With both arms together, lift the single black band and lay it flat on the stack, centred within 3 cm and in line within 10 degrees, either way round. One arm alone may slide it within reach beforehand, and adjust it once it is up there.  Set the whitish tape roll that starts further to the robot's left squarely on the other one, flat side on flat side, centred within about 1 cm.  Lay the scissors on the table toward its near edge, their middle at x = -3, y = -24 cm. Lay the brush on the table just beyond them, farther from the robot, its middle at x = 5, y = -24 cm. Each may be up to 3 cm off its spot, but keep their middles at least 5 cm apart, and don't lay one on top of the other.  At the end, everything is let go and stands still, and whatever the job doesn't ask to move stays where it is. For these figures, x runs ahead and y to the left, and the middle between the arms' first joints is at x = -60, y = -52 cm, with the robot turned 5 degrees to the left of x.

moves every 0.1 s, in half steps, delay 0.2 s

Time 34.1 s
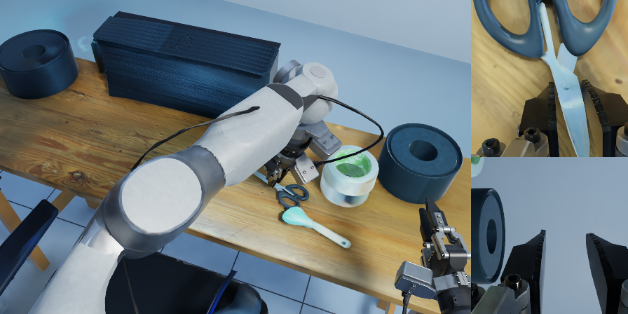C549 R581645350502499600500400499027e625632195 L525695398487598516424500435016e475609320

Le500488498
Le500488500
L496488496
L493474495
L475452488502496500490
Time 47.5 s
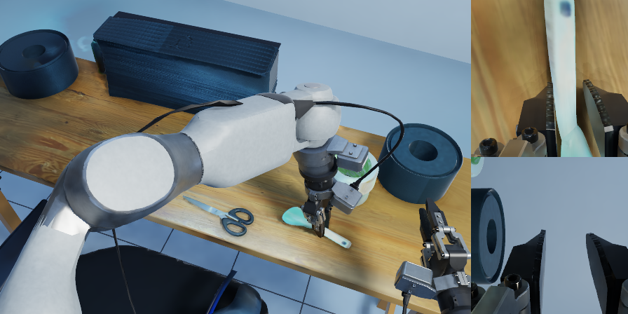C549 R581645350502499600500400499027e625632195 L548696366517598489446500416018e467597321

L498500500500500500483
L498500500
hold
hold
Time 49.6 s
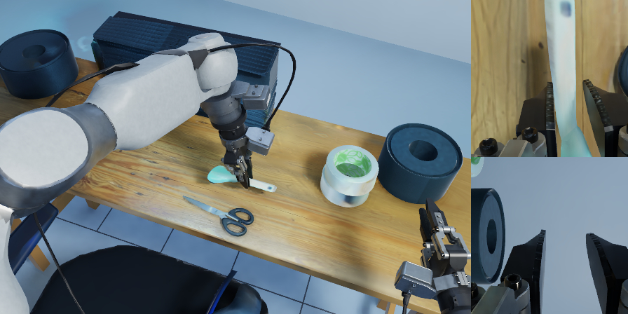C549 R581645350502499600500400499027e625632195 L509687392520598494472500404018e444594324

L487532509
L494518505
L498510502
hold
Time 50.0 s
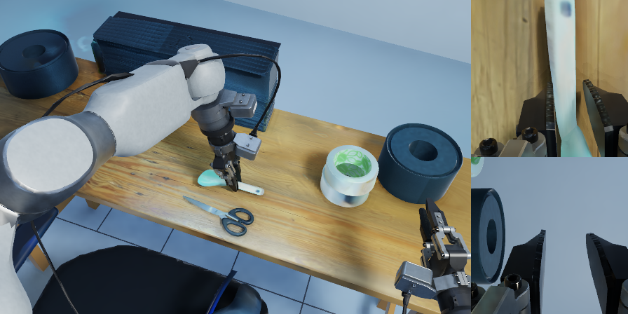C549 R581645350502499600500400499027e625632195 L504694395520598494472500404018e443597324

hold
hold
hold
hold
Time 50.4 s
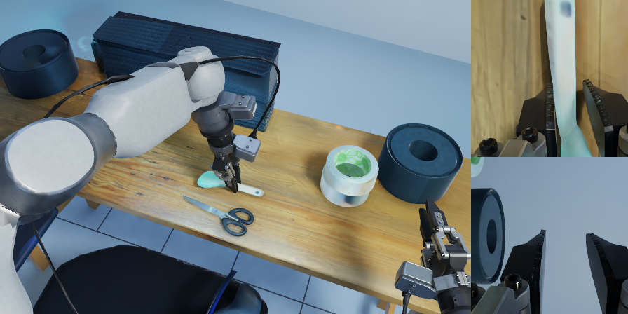C549 R581645350502499600500400499027e625632195 L504695395520598494472500404018e443598325

hold
hold
L500500500500500500515
L500500500500500500515
L500500500500500500513
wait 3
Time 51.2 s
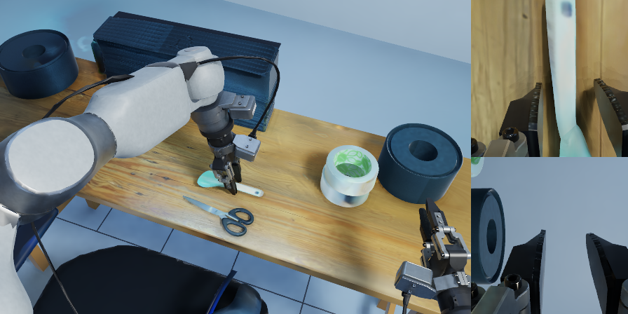C549 R581645350502499600500400499027e625632195 L504695395520598494472500404031e443598325

hold
L500490500
L500478500
L498448496500500500505
L495426492500498500505
L484404483500498500522
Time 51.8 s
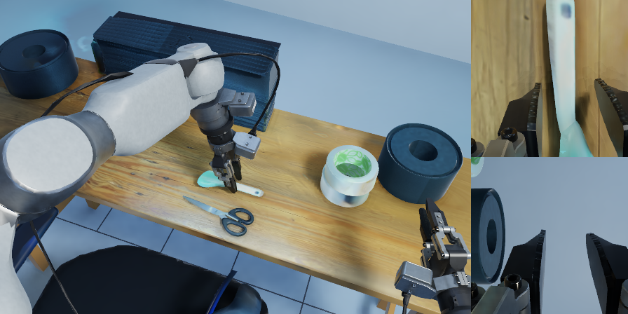C549 R581645350502499600500400499027e625632195 L504692395520598494472500404032e443596324

L475394472500500500520
L473394466500500500532e465416467
L473400464500500500522e471418463
L473432472500502502520
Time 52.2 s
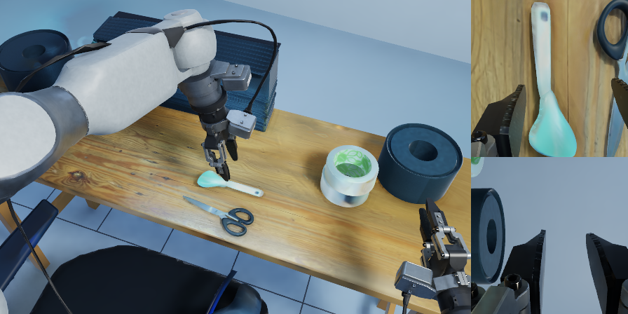C549 R581645350502499600500400499027e625632195 L501673391520598494473500404055e437584321

L482458482500500502511
L493484489500500502506
L497494494
hold
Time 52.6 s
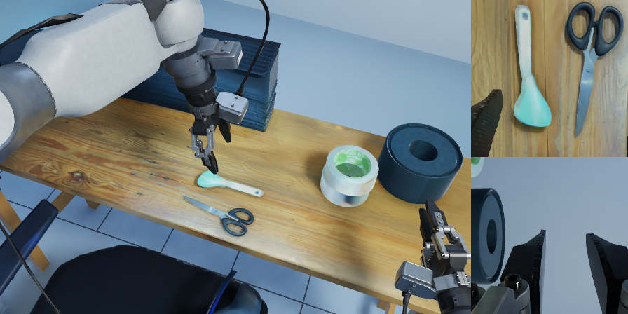C549 R581645350502499600500400499027e625632195 L497661386520598494472500404079e433574316

hold
hold
hold
hold
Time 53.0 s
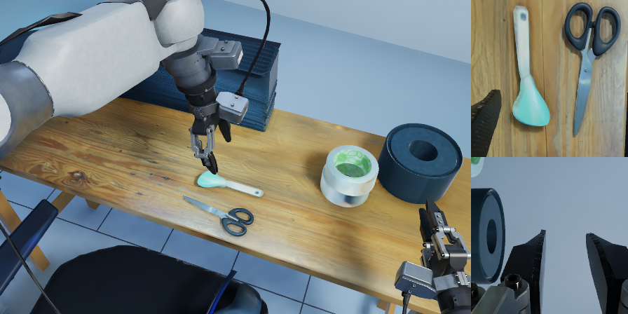C549 R581645350502499600500400499027e625632195 L497660386519598494472500404079e433573315

hold
hold
hold
hold
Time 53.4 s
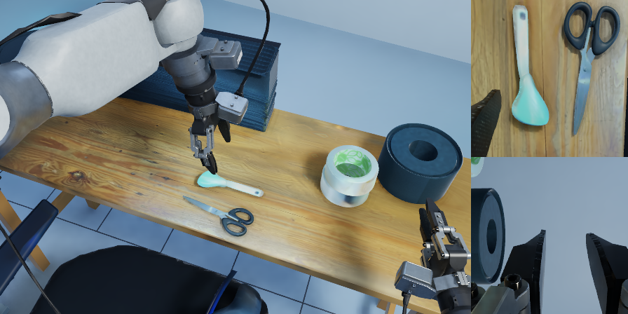C549 R581645350502499600500400499027e625632195 L497660386519598494472500404079e433573315

hold
hold
hold
hold
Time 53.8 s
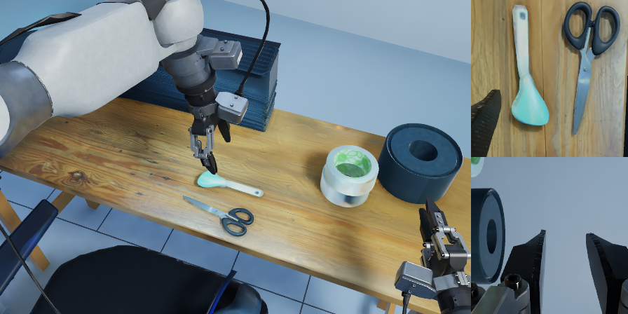C549 R581645350502499600500400499027e625632195 L497660386519598494472500404079e433573315

hold
hold
hold
hold
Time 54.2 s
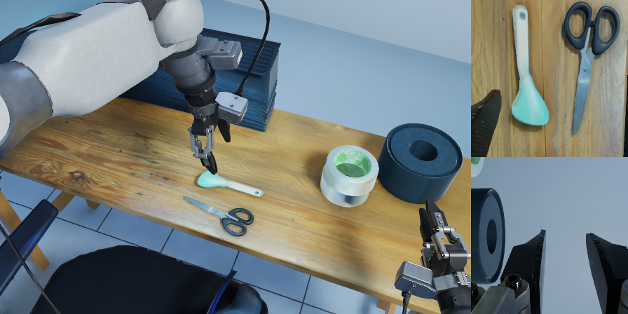C549 R581645350502499600500400499027e625632195 L497660386519598494472500404079e433573315

done
